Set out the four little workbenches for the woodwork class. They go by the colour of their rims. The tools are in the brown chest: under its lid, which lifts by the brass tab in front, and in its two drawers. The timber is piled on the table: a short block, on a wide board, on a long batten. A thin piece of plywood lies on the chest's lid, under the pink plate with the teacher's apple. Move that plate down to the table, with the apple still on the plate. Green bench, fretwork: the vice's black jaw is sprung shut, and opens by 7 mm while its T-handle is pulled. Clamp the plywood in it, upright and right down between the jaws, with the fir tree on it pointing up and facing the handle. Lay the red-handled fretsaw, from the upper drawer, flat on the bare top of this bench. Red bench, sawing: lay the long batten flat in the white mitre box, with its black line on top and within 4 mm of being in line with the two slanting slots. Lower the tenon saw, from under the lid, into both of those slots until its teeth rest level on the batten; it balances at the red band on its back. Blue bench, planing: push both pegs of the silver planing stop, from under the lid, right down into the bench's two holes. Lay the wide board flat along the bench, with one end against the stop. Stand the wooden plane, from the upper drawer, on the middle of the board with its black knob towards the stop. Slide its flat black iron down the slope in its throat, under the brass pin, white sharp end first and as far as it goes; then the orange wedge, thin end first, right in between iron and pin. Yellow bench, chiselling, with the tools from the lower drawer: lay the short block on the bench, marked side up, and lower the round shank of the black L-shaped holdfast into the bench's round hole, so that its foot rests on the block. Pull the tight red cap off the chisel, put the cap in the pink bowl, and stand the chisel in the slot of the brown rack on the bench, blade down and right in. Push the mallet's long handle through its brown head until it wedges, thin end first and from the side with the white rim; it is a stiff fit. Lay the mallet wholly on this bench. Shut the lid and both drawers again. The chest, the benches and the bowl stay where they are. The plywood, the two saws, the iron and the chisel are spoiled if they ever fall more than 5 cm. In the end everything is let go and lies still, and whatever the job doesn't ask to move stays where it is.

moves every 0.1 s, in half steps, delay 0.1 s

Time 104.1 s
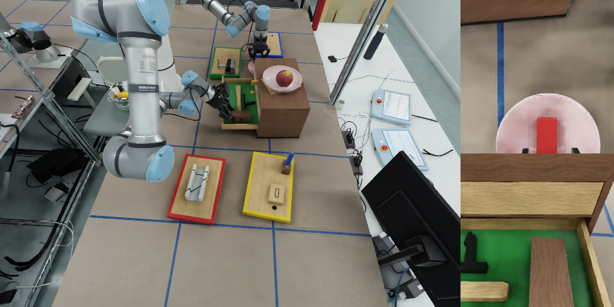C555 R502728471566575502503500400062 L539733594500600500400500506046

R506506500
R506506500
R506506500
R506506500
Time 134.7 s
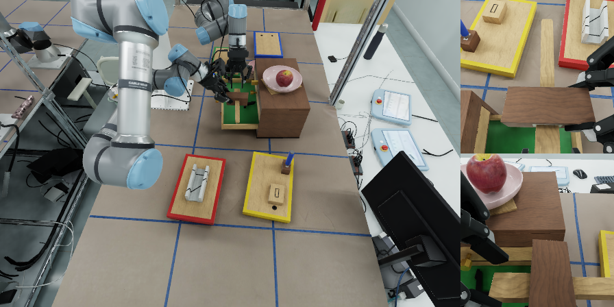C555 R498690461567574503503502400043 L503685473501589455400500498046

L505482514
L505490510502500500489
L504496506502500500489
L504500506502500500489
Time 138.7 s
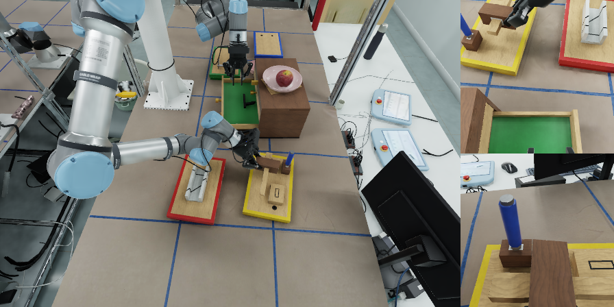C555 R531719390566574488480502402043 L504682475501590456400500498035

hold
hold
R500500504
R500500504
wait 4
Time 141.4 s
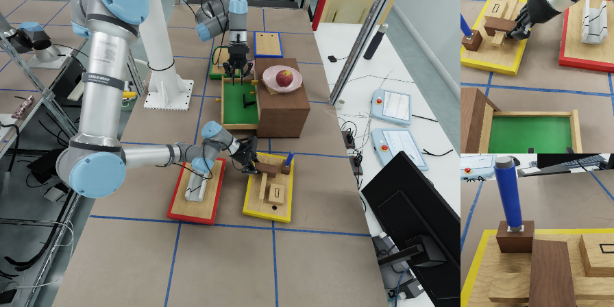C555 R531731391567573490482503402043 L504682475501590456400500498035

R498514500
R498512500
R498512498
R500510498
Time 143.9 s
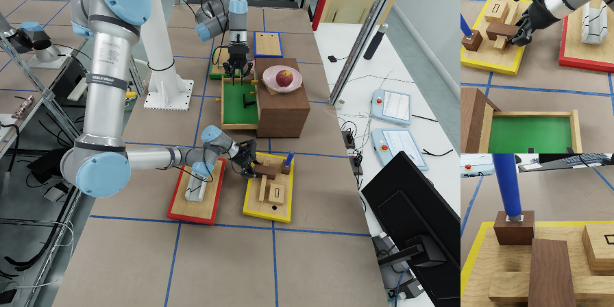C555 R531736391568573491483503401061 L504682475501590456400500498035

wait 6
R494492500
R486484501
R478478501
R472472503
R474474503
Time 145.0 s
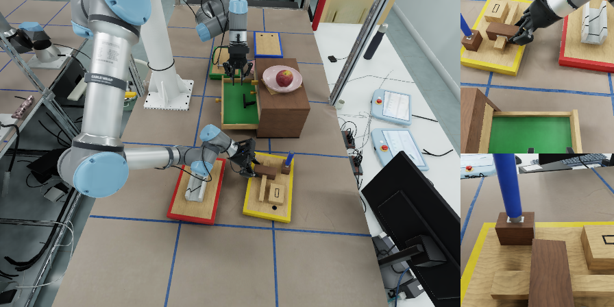C555 R529734391568573491483503401061 L504682475501590456400500498035

R472472503
R472470503
R474474503
R474472503
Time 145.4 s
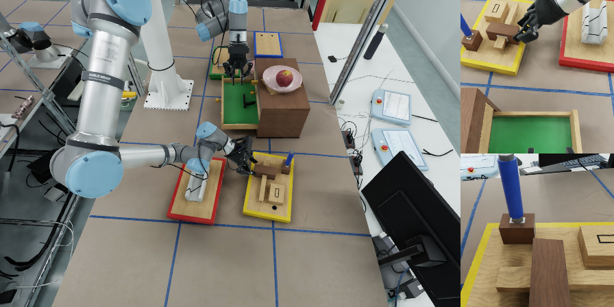C555 R526731391568573491483503401061 L504682475501590456400500498035

R474472503
R480478501
R486486501
R492492500500500500470
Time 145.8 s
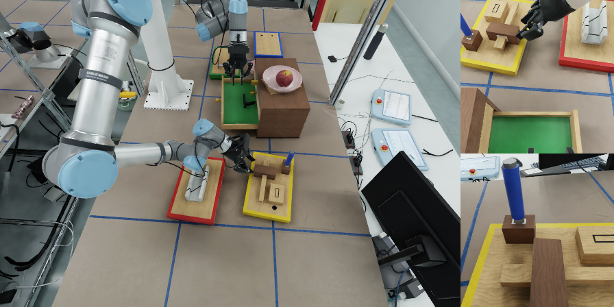C555 R523728392568573491483503401061 L504682475501590456400500498035

R496498500500500500470
R498500498500500500470
hold
R498500498500500500484
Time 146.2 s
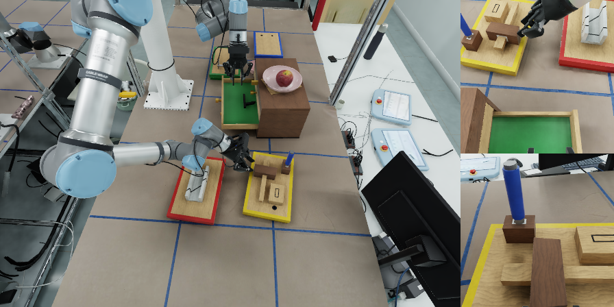C555 R522727392568573491483503401039 L504682475501590456400500498035

hold
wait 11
L502500502500498500500
L508500506500492502500
L517498513498484506500
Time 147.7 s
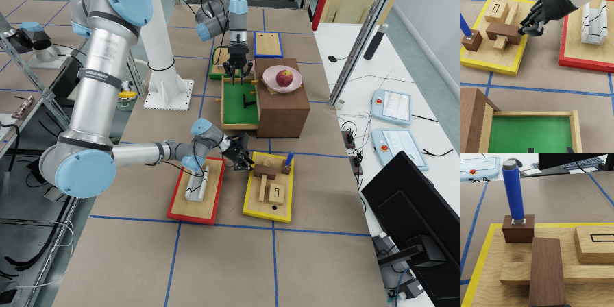C555 R522727392568573491483503401030 L504682475501590456400500498035

L529496522499476510500
L542492532499466514500
L554492541499456520500
L565490551499446524500
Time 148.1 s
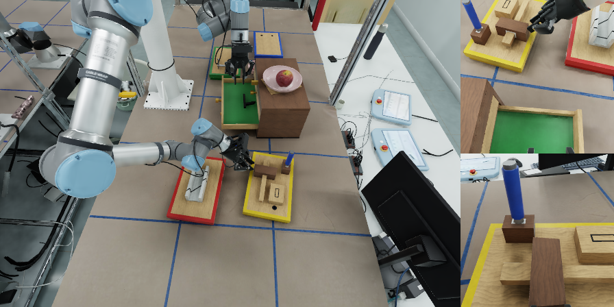C555 R522727392568573491483503401030 L506682478502590456401496489035

L573488558499436528500
L580484566500428530500
L586482574498422532500
L590480579498418534500
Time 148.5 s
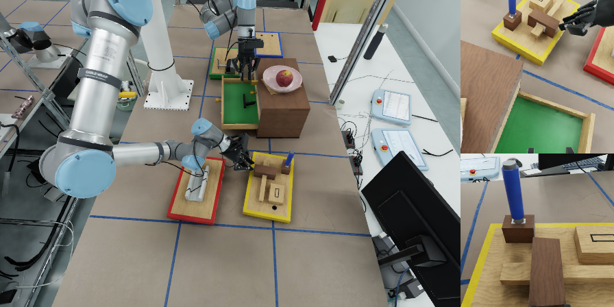C555 R522727392568573491483503401030 L515681484503590456408486464035

L593478585496414536500
L595474589496410536500
L595472591496410538500
L593470593494408538500
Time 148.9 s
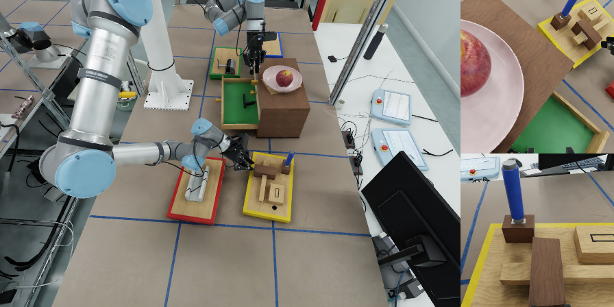C555 R522727392568573491483503401030 L526679494505590457429473435035

L589470593494410538500
L585468592494412536500
L581468590494414536500
L575468586494418534500
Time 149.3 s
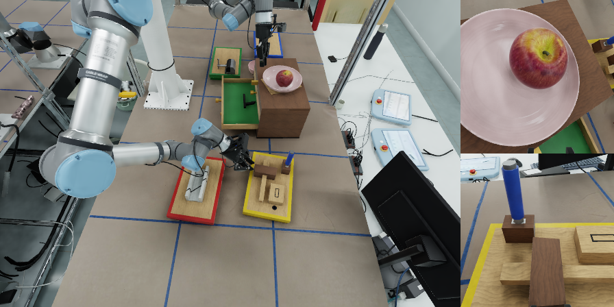C555 R522727392568573491483503401030 L536675505507590457463463415035

L568468581494424530500
L560470573493432528500
L552472565493440524500
L543476556493448520500
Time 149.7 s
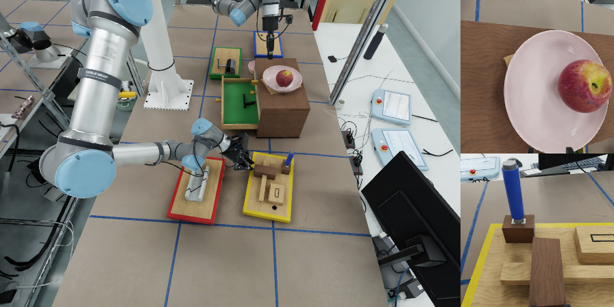C555 R522727392568573491483503401030 L545672515509590458497458409035

L534480544495458516500
L526484533497470512500
L517490521498480508500
L511492511498490504500
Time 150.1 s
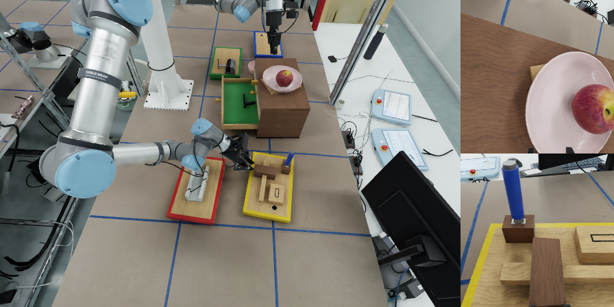C555 R522727392568573491483503401030 L549670521510590458517456412035

L506496506
L502496504
hold
hold
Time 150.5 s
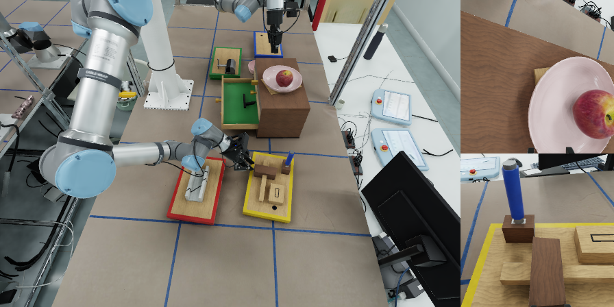C555 R522727392568573491483503401030 L550669522510590457521456412035

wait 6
L504512500
L506522502
L510534501
L512544503
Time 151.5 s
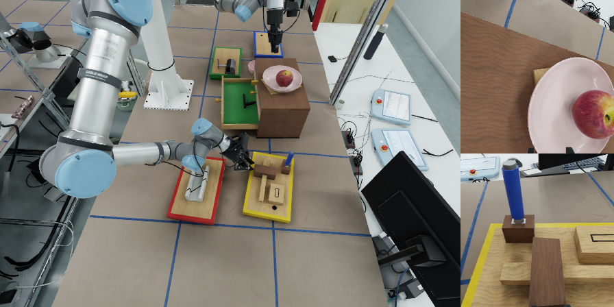C555 R522727392568573491483503401030 L550669522510590457521456413035

L510544501
L510546501
L510548501
L508544502
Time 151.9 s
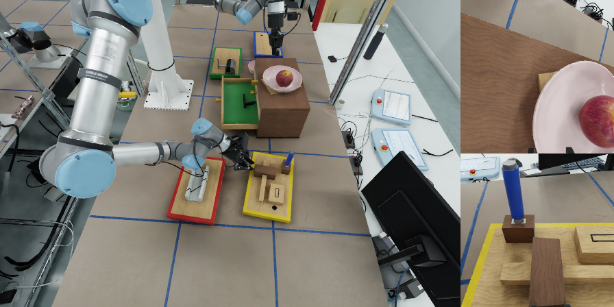C555 R522727392568573491483503401030 L552674522510590457521456413035

L508544502
L508544502
L508542502
L506542498
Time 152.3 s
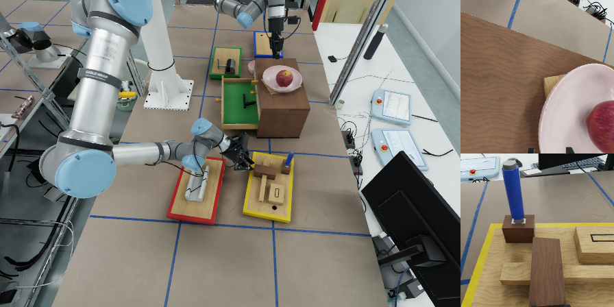C555 R522727392568573491483503401030 L553678523510590457521456413035

L506540496
L504536494
L504534492
L502528494
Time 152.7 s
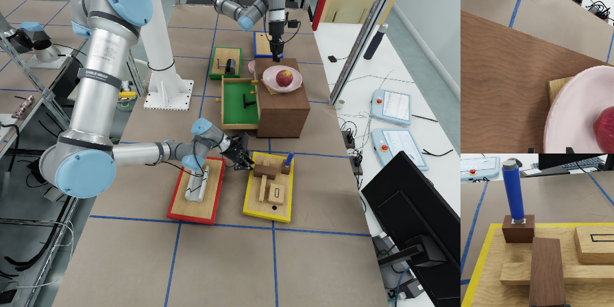C555 R522727392568573491483503401030 L554683523510590457521456413035

L500524492
L500522492
L499520490
L499520490
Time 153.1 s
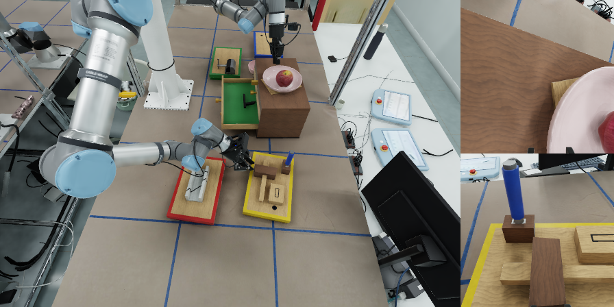C555 R522727392568573491483503401030 L555685522510590457521456413035

L499518488
L497516488
L497514488
L497514490
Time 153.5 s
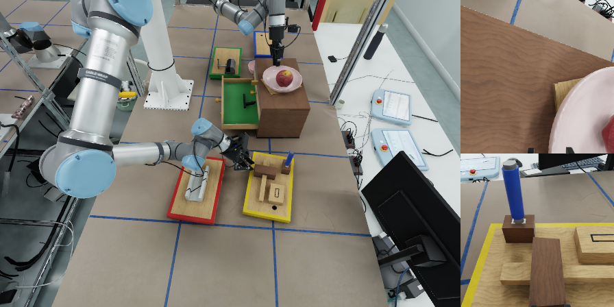C555 R522727392568573491483503401030 L555687521510590457521456413035

L497512490
L497512490
L497510490
L497510490
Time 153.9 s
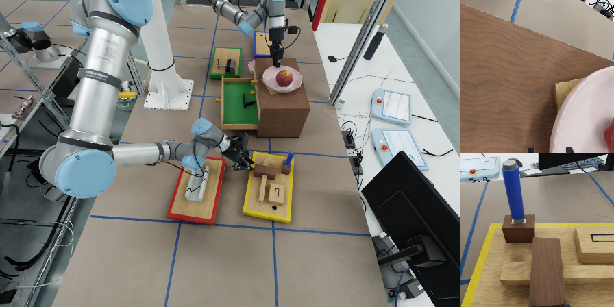C555 R522727392568573491483503401030 L555689521510590457521456413035

L498510492
L498510492
L498510492
L497508490
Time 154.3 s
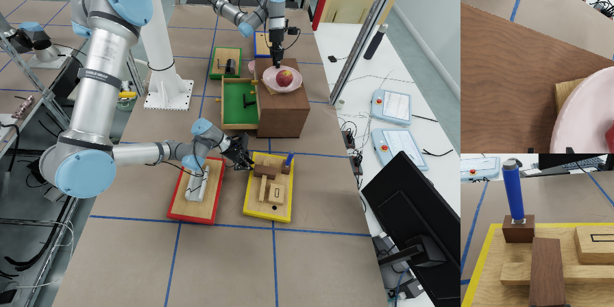C555 R522727392568573491483503401030 L555690520510590457521456413035

L497508490
L497508490
L497510490
L498508492
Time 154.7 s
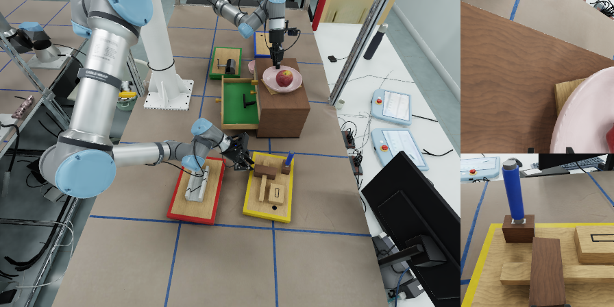C555 R522727392568573491483503401030 L556690520510590457521456413035

L498506494
L496504494
L496504494
L496502494
L498502496
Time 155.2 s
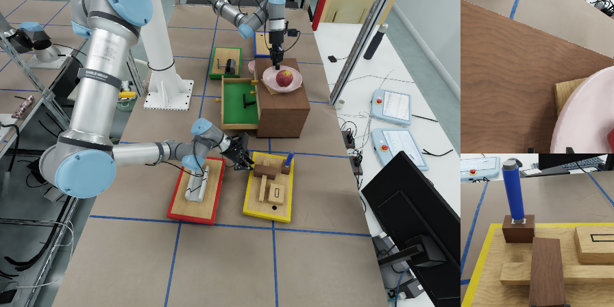C555 R522727392568573491483503401030 L555691519510590457521456413035

hold
hold
L500500500500500500465
L500500502500500500465
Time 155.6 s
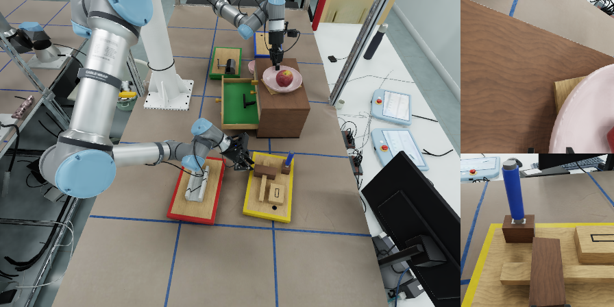C555 R522727392568573491483503401030 L555691519510590457521456413035

L500500502500500500465
hold
L500500502500500500479
L500500502500500500494
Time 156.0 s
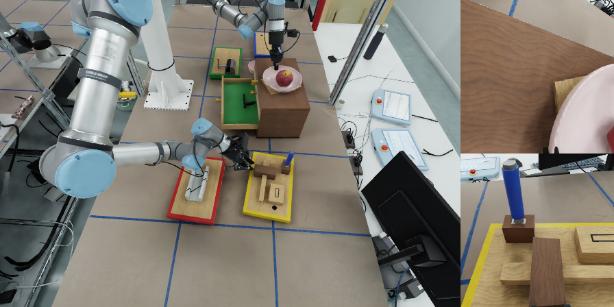C555 R522727392568573491483503401030 L555691519510590457521456413006

L500500502500500500494
L500500502500500500494
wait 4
L502490500
L502478500
L502466500
L502456500
L502456496
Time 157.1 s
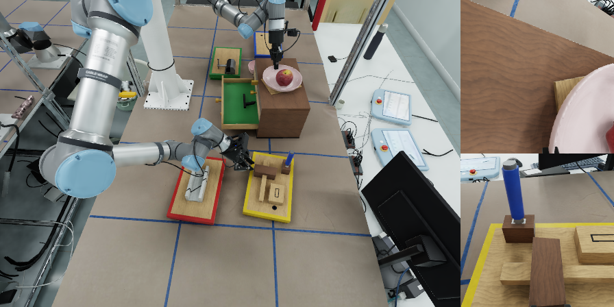C555 R522727392568573491483503401030 L555690520510590458521456413006

L502454496
L502454496
L502464496
L502472496
